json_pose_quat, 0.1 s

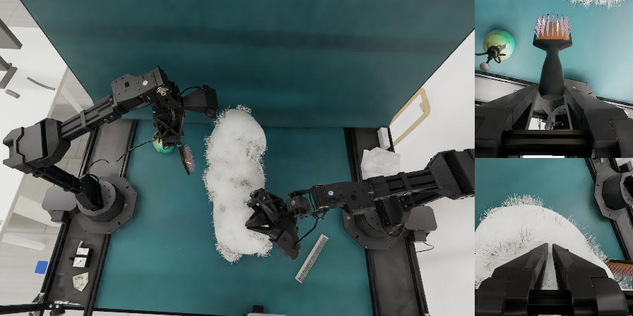R -99 -28 277, -19 71 -68, 48 67 56, 0. L 120 189 346, 0 6 -100, -97 -24 -2, 22. Camera -256 8 1010, 43 1 -90, 5 -100 2
{"right": {"position": [-0.099, -0.028, 0.277], "rotation": [0.183, -0.198, -0.896, -0.353], "gripper": 0.000}, "left": {"position": [0.120, 0.189, 0.346], "rotation": [0.024, -0.787, 0.616, 0.016], "gripper": 0.022}}

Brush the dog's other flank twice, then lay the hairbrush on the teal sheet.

{"right": {"position": [-0.099, -0.030, 0.267], "rotation": [0.177, -0.199, -0.901, -0.341]}, "left": {"position": [0.117, 0.190, 0.345], "rotation": [0.026, -0.781, 0.624, 0.016], "gripper": 0.000}}
